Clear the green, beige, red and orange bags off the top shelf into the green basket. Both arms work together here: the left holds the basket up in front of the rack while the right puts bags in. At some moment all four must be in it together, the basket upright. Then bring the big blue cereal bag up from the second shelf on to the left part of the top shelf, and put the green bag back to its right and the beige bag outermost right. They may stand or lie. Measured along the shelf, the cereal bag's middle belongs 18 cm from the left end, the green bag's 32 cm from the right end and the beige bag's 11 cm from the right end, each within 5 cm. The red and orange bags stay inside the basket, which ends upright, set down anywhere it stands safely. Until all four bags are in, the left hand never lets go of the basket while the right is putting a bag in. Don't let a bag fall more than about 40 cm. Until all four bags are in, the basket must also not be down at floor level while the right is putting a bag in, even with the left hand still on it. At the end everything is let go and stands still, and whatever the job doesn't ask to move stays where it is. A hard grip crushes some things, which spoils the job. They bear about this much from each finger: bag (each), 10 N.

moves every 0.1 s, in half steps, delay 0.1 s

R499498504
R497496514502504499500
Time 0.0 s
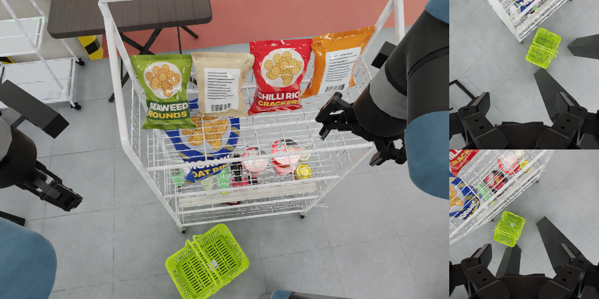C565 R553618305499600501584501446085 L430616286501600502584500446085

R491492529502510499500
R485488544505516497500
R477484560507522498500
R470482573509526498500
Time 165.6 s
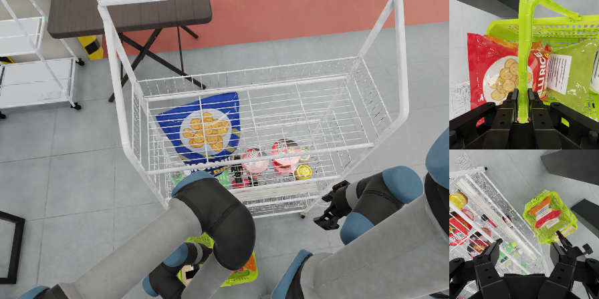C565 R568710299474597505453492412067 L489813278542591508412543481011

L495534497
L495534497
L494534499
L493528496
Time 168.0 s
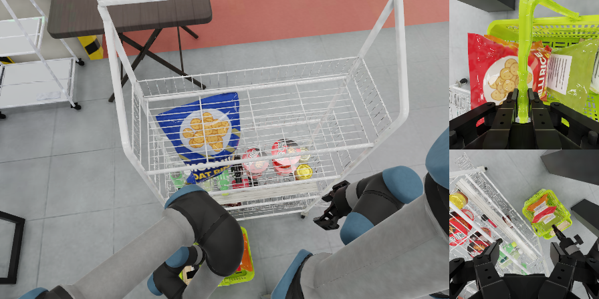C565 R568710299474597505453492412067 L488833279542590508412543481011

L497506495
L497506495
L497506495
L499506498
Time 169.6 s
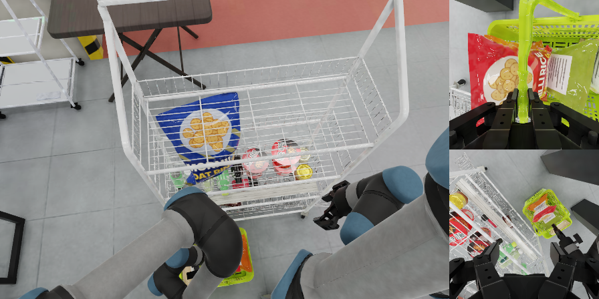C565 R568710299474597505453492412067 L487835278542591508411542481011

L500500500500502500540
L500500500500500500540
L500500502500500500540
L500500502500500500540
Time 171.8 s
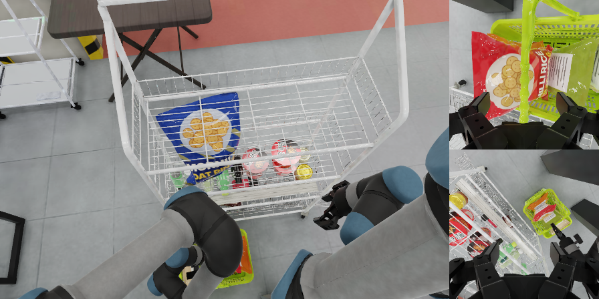C565 R568710299474597505453492412067 L487831278542591507411542481085

L500394500
L498442500
L498484500
hold
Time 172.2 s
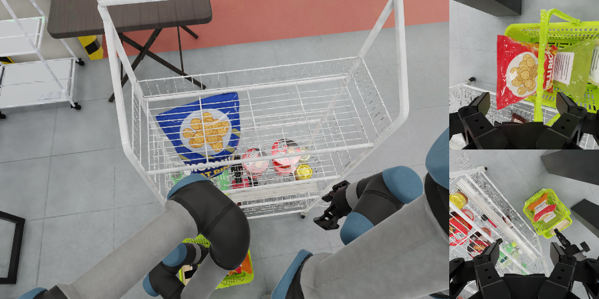C565 R568710299474597505453492412067 L488818278542590507411543481085

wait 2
L500496502
L500486510498492501500
L500472525497482503500
L499456539496470507500
L498440549496462507500
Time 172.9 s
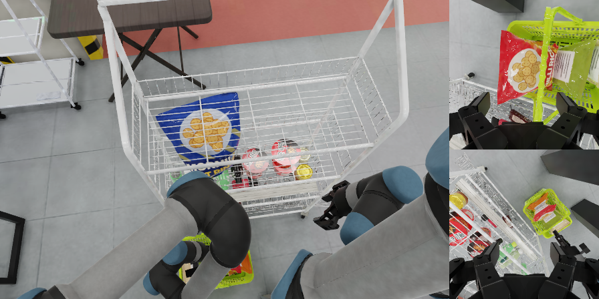C565 R568710299474597505453492412067 L487814282539591510413541472085

L494424556496454509500
L491412560496448507500
L485398562496442509500
L481388561498438508500
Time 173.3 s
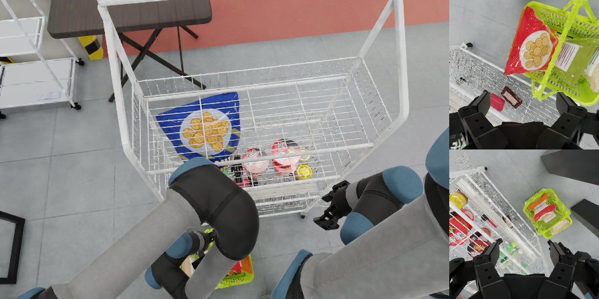C565 R568710299474597505453492412067 L486801291531593517422536449085

L473378559501434506500
L466372555503432505500
L457368549505432503500
L451366541508432502500
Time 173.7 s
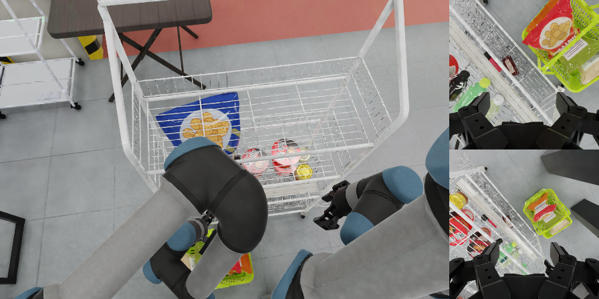C565 R568710299474597505453492412067 L481778302518594528448533421085

L447366532509434498500
L442370525511436497500
L442376517511440497500
L442386510513444497500
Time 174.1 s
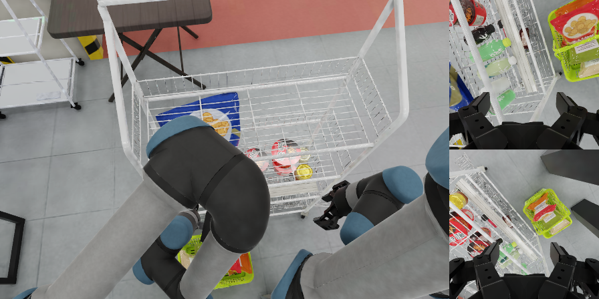C565 R568710299474597505453492412067 L471754307505592539485539409085

L445398505513452497500
L450412502513458497500
L459430500509466496500
L469448499507474496500
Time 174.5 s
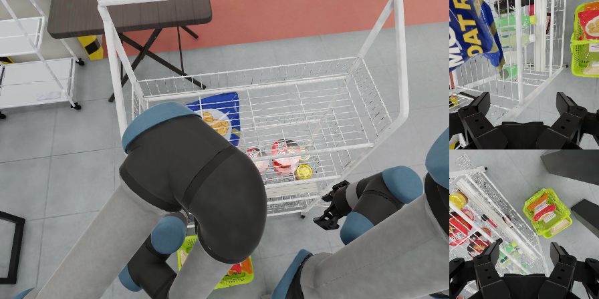C565 R568710299474597505453492412067 L461736309494589546513546412085

L480468499505486497500
L490486500502494499500
L498496500
hold
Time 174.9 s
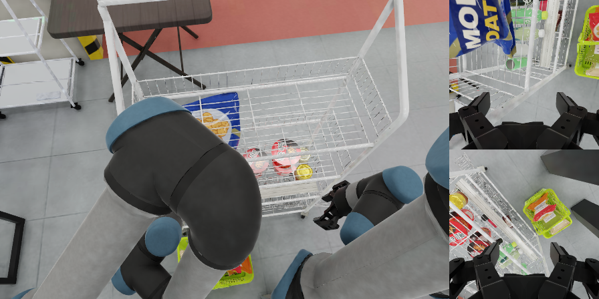C565 R568710299474597505453492412067 L458731308491588547521548415085

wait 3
R500502502
R500504508502498499500
R498510518507494498500
R495514528510490494500
R493518537512488493500
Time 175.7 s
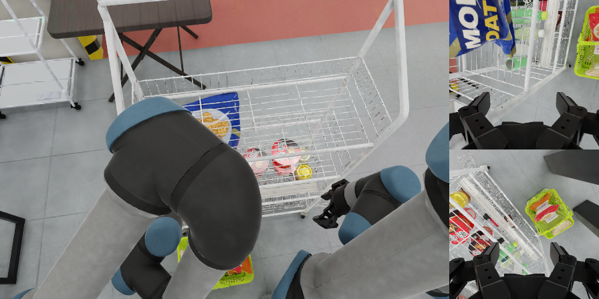C565 R568711301475597507454494411067 L458731308491588547522548415085

R489522543515486491500
R484526548518484492500
R477528550520480493500
R473530553523478491500
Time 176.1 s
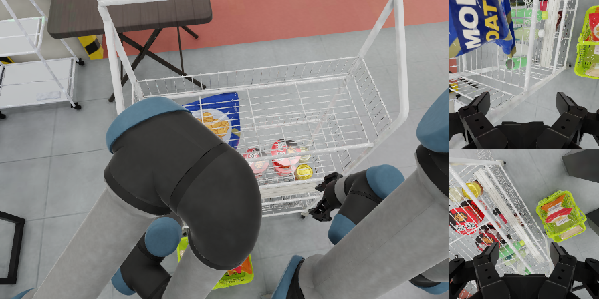C565 R566715309480597514463506407067 L458731308491588547522548415085

R464530553525476492500
R457530551525476490500
R449530547527476492500
R442530541527476490500
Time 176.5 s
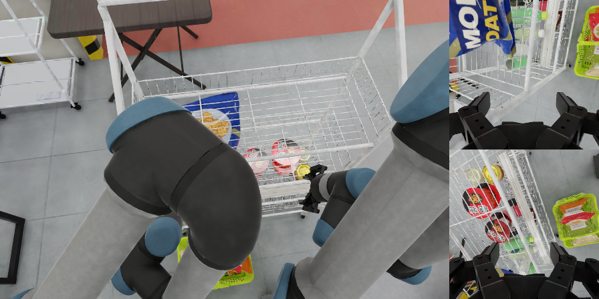C565 R559721319482595527478523405067 L458730308491588547522548415085

R438528532527474492500
R434526525527474492500
R432524518526474494500
R430520509526476494500
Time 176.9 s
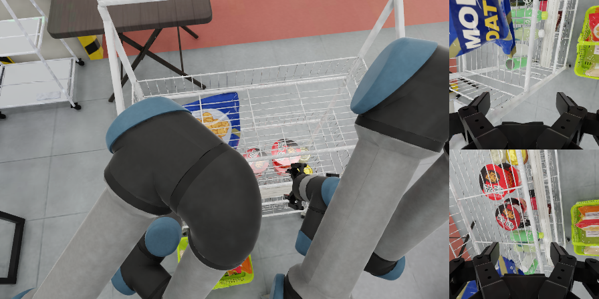C565 R548725325482590540494540409067 L458730308491588547522548415085

R430516501524476496500
R434514494524478496500
R438512491521478497500
R446510487519482497500
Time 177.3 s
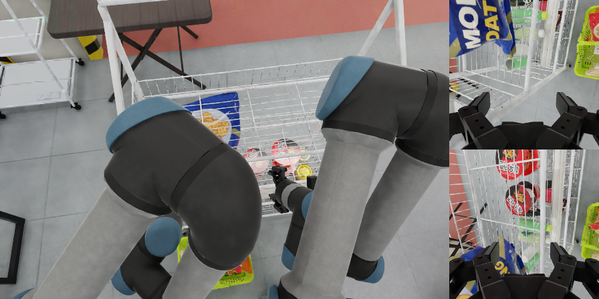C565 R536728325478583551509554416067 L458730308491588547522548415085

R452508486515484498500
R461506484513488497500
R470504487509490498500
R482502491506494499500
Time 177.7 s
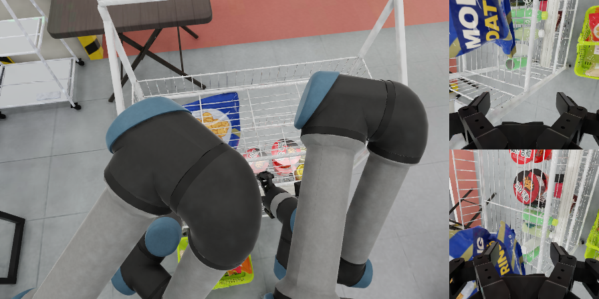C565 R527729323474578557518562423067 L458730308491588547522548415085

R492502498
hold
hold
hold
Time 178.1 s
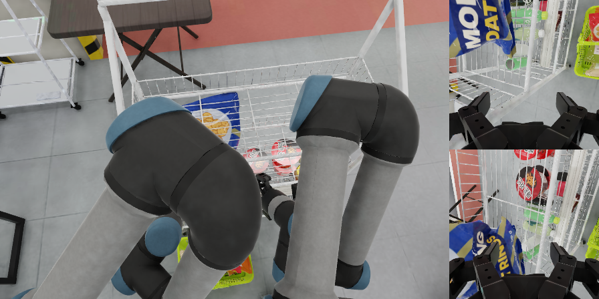C565 R526729322473577558519563425067 L458730308491588547522548415085

hold
R500502502500500500460 L498500501
R499502506502500500460 L495500505502500500500
R497502514504498501460 L493502511506498501500
R495502519508498502460 L494502517508498502500
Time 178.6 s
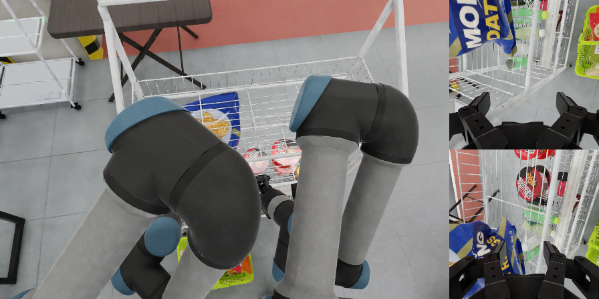C565 R526729323473576559519564425042 L458730309491587548522549415085

R495502528510498502465 L494504523510498502500
R494502532512498503478 L496504526512498503500
R496500526508498502491 L495506519510498502500
R494502523508498502500 L495506519508496502500
